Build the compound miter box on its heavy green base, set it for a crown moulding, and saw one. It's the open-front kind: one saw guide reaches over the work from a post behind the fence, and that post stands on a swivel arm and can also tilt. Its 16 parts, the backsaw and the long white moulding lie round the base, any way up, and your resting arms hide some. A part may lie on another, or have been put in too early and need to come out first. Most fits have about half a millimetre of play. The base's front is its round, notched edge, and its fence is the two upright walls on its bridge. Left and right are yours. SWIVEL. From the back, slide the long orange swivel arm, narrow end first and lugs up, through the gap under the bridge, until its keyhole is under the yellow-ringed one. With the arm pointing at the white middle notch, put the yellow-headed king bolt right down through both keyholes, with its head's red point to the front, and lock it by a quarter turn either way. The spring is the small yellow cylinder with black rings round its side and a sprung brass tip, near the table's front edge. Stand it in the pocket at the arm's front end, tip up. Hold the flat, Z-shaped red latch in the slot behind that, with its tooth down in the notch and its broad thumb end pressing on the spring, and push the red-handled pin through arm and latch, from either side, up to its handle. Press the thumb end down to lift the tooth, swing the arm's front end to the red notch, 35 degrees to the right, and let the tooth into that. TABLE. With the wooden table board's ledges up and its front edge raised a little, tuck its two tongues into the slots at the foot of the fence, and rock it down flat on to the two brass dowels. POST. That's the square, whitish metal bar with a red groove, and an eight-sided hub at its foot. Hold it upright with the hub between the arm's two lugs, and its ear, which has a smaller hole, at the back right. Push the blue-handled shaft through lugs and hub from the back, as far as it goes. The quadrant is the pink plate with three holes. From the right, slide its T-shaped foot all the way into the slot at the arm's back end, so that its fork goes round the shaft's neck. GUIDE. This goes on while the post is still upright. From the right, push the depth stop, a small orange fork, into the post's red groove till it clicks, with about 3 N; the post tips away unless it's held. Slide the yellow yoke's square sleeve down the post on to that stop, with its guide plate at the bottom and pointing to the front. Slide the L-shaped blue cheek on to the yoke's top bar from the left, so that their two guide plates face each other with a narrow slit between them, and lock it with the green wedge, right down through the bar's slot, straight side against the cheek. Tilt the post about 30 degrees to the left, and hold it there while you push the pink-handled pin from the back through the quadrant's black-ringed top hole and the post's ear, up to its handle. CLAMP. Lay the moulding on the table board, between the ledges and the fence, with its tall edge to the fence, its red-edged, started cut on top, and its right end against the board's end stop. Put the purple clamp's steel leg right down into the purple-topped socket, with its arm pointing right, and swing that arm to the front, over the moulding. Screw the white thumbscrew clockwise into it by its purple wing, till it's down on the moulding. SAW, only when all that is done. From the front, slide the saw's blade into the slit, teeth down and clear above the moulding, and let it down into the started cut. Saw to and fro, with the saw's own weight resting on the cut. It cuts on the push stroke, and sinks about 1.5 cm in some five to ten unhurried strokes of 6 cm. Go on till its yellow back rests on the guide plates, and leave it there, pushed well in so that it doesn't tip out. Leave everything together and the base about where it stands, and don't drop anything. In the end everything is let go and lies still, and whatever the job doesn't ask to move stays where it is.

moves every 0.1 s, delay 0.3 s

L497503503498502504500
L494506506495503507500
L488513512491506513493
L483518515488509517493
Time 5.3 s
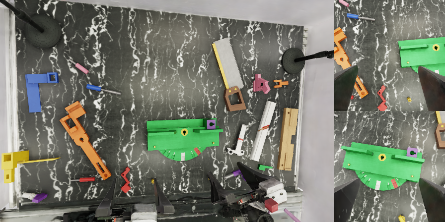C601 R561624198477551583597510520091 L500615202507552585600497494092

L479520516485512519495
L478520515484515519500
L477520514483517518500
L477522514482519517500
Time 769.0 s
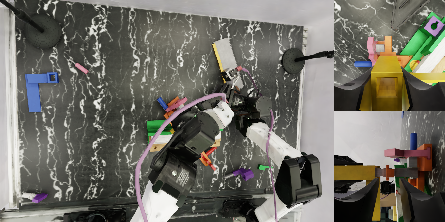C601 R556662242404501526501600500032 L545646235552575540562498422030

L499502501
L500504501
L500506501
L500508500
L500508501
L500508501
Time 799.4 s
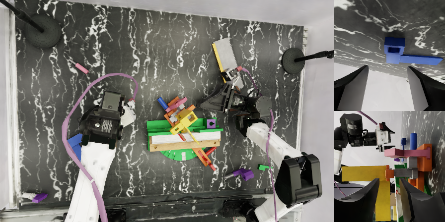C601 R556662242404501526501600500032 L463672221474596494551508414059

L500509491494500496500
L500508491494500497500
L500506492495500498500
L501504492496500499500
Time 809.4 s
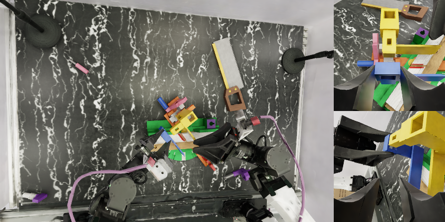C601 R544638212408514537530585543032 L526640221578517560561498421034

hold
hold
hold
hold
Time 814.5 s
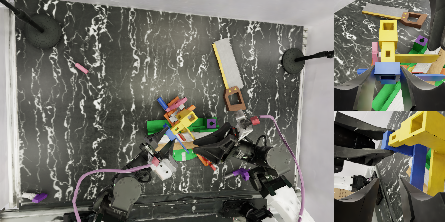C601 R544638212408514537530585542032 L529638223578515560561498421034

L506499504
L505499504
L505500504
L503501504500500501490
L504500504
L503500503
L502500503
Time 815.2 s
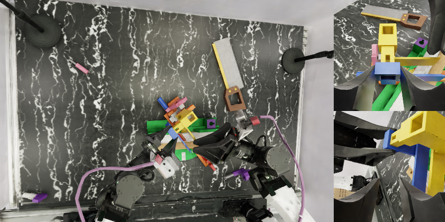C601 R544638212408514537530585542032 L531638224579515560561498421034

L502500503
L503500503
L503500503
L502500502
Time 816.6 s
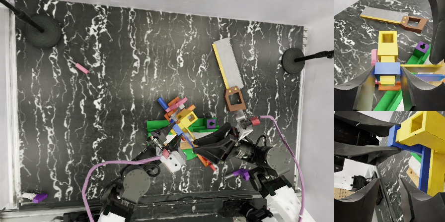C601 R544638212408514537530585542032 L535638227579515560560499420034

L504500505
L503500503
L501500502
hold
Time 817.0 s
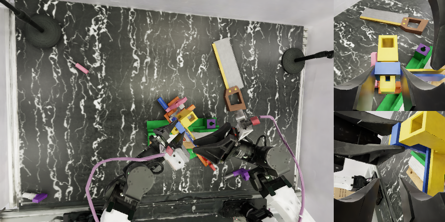C601 R544638212408514537530585542032 L537638228579515560560499420034

hold
L500500500
L499499500
L499499500500500500518
L499500500500500500518
L499500500500500500517
hold
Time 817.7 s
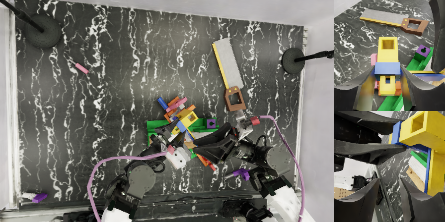C601 R544638212408514537530585542032 L537638229579515560560499420034

hold
hold
hold
L493499495
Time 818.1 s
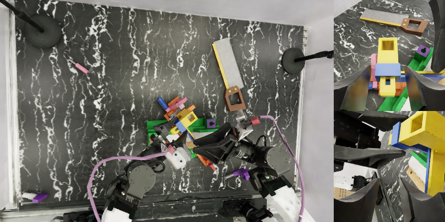C601 R544638212408514537530585542032 L537638229579515560560499420051

L487498490
L484497487
L485498486
L486501486
L488506486498502501500
L487511485496502502500
L487510484496502502500
L488508484497502502500
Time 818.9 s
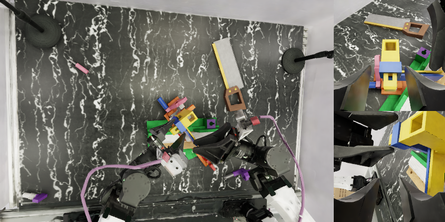C601 R544638212408514537530585542032 L534634227578511561562500421051

L489508484497502502500
L490511485496502502500
L491512487496502502500
L493513489496502502500
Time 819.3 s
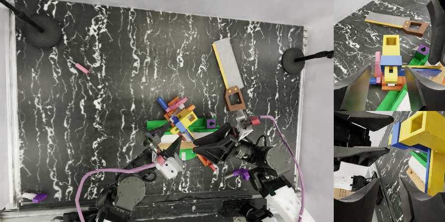C601 R544638212408514537530585542032 L531633225578511561562500421051

L495513490496502502500
L495513490496502502500
L495512490497502502500
L495512490497502502500
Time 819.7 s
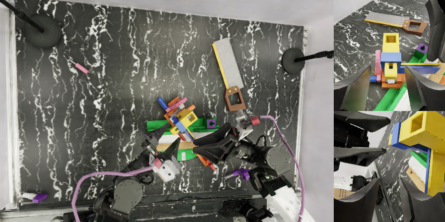C601 R544638212408514537530585542032 L530633225578511561561500421051

L496510492497501502500
L498506495
L500502498
hold
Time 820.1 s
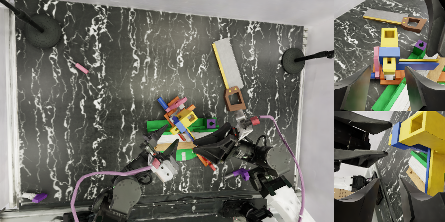C601 R544638212408514537530585542032 L529636223579514560561498421051

hold
hold
hold
hold
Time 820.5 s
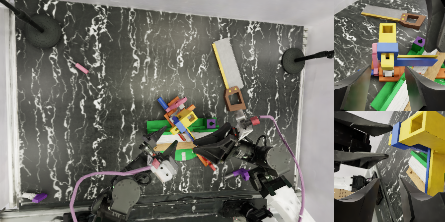C601 R544638212408514537530585542032 L529636222579515560560498420051

R507504505503502497500
R514509511505505493500
R525515517509507487515
R535521521511509482515
R531517517510508484511
R534514514512507482500
R535511512513505480500
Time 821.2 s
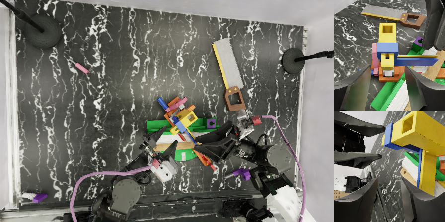C601 R548642215411519542538581544046 L529636222579515560560499420051

R532508510512504483500
R537510510511504481500
R539511508511503479500
R534508506510502481500
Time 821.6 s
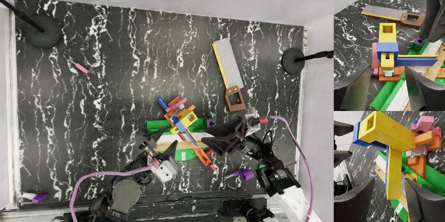C601 R558648219419530550555569547047 L529636222579515560560499420051

R538507504510501479500
R540507503510500478500
R537505502508499480500
R540504500508498479500
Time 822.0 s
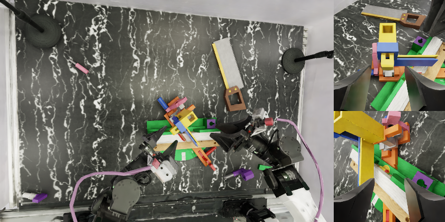C601 R568654221427540555567556549047 L529636222579515560560499420051

R541504497507497477500
R537501497507497480500
R539501494506495479500
R542501491505494478500
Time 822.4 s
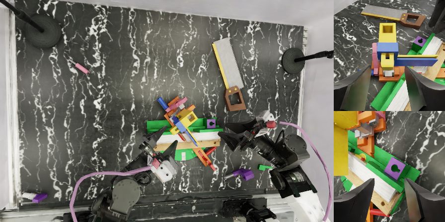C601 R579659220435551556576540551047 L529636222579515560560499420051

R537500491504494480500
R539500487503493479500
R540500484502491478500
R536498485502492480500
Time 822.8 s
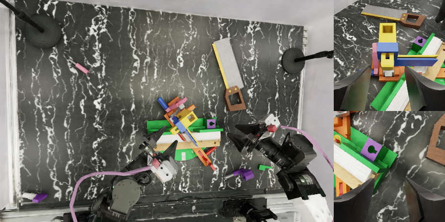C601 R591662217445562556581524554047 L529636222579515560560499420051

R538498481501490479500
R538498478499489479500
R534497479499489482500
R535497475497488481500
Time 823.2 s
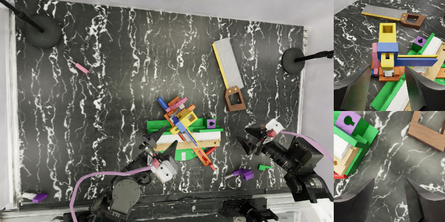C601 R601665213453571553581509558047 L529636222579515560560499420051

R535497471496486481500
R530496473496487483500
R531495470495485483500
R531495466493483483500
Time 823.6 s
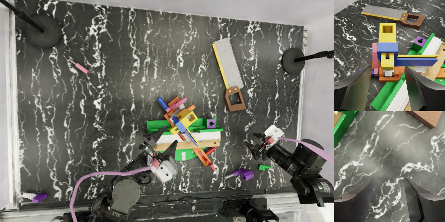C601 R611667207462580547575498566047 L529636222579515560560499420051

R526495469493485486500
R526494465492483486500
R526494462491481487500
R521493466492484489500
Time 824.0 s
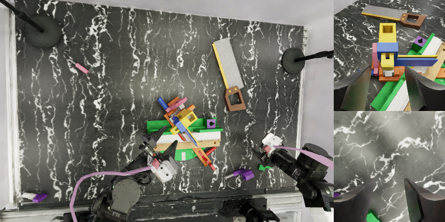C601 R620668199470587538566491574047 L529636222579515560560499420051

R520494462490482490500
R517495460489481491500
R515496462489483492500
R512497462488484494500
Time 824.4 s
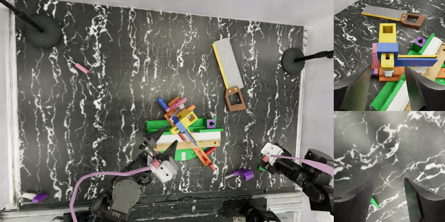C601 R626668191475592529554489583047 L529636222579515560560499420051

R508498464489485495500
R506500465489486497500
R504500467489488498500
R501501471490491499500
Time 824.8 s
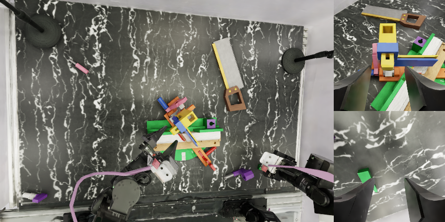C601 R631667185479596519541491591047 L529636222579515560560499420051

R499503473491492500500
R498504474491494500500
R497505475492495501500
R497505476492495501500
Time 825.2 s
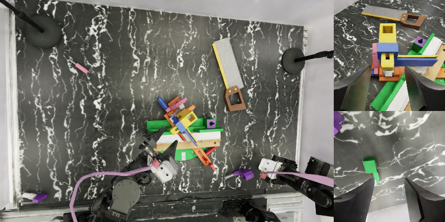C601 R633668181481597514532493594047 L529636222579515560560499420051

R497505476492495501500
R498504478493496501500
R497502481493497501500
R497500483494498501500
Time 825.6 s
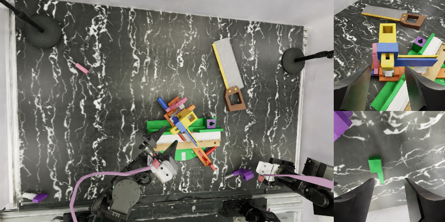C601 R633670178481598510528496596047 L529636222579515560560499420051

R497499484494499502500
R496499484494499502500
R496499485495499502500
R496499486495499502500
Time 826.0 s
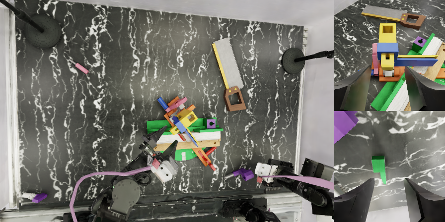C601 R633670177482598509527496596047 L529636222579515560560499420051

R497499488496500502500
R497499491497500501500
R498500495
R498500498
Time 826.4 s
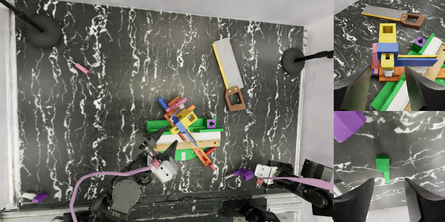C601 R633670175481598506526499597047 L529636222579515560560499420051

hold
hold
hold
hold
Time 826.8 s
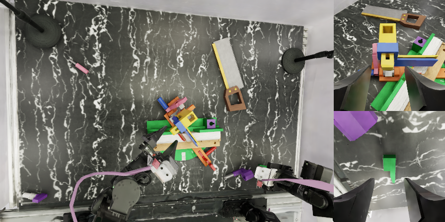C601 R632670173480598504526502597047 L529636222579515560560499420051

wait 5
R499508502500499500500
R497515502
R497516502
R497516504
R499514507
R499514507
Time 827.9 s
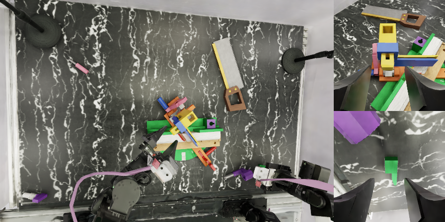C601 R632673172480598503525503597047 L529636222579515560560499420051

R499510506
R499509506
R499509505
R498511504
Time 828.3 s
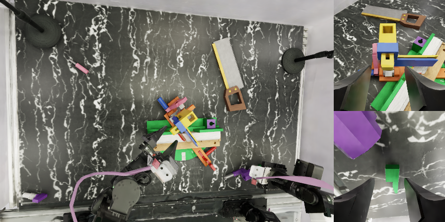C601 R631676172480598503525502597047 L529636222579515560560499420051

R498512504
R498509504
R499506505
R500504504
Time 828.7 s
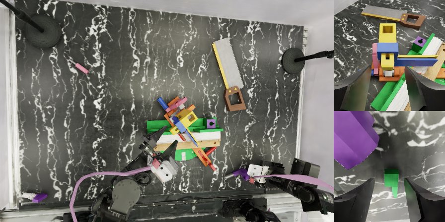C601 R631679172480598503525502597047 L529636222579515560560499420051

R500503504
R499503503
R499502502
R499502502
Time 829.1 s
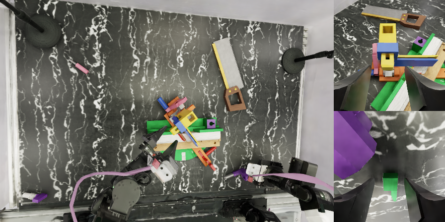C601 R631680173480598504525501597047 L529636222579515560560499420051

hold
hold
R500500501501499500460
R500499500500499500460
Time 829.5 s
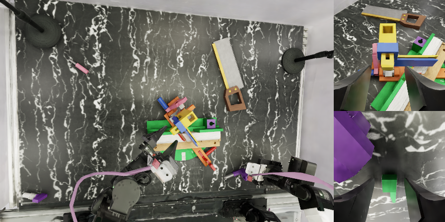C601 R631680173480598503525502597047 L529636222579515560560499420051

R500499500500499500465
R500499499500499500480
R500500499500499500480
R500499500500500500480
